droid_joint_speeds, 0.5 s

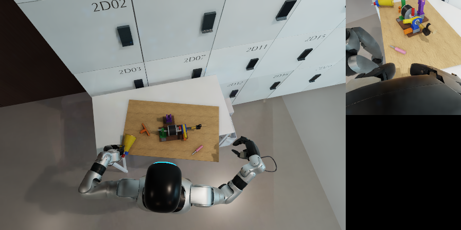R joints -3 -38 -44 0 -24 14 66, 237 -316 157, 15 80 -58, 97 -22 -6, 22, tips -27 71 135, -27 99 127, -55 42 57. L joints 10 69 -9 -17 -104 50 69, 213 256 59, 60 -53 -59, 25 83 -49, 12, tips 24 72 126, 29 93 125, 56 43 50. Camera -14 -21 1181, 36 2 -93, 8 -100 1

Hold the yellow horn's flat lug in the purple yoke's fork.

[0.00, 0.00, 0.00, 0.00, 0.00, 0.00, 0.00, 0.71, 0.000, 0.000, 0.000, 0.000, 0.000, 0.000, 0.000, 0.000, 0.000, -0.03, -0.05, -0.06, 0.05, 0.09, -0.01, -0.04, 1.00, 0.000, 0.000, 0.000, 0.000, 0.000, 0.000, 0.000, 0.000, 0.000]
